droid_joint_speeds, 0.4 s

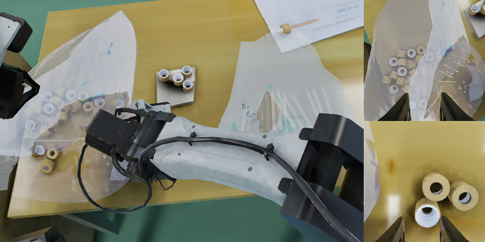R joints 65 111 73 -44 12 54, 193 78 25, 25 4 -97, 17 -99 0, 33. L joints 18 68 69 -68 18 35, 259 279 209, 45 -18 -87, -35 -94 1, 29. Camera 0 1 700, 38 6 -92, 3 -100 -5

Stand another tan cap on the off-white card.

[-0.02, 0.02, 0.03, 0.00, 0.00, -0.02, 0.65, 0.00, 0.00, 0.00, 0.00, 0.00, 0.00, 0.71]
